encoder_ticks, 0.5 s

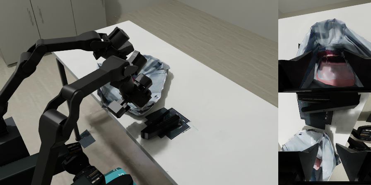R joints 18 122 116 -63 -2 100, 469 -86 79, 33 15 -93, -93 -13 -35, 47. L joints -19 133 131 -47 -17 -9, 582 106 105, 68 8 -73, -1 -99 -12, 86. Camera 58 -688 742, 45 62 -64, 81 -59 0
2257,3433,3370,1331,2021,3181,47,1836,3564,3534,1513,1849,1942,86

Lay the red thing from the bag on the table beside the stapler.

2258,3442,3355,1354,2021,3180,47,1836,3564,3534,1513,1849,1942,86
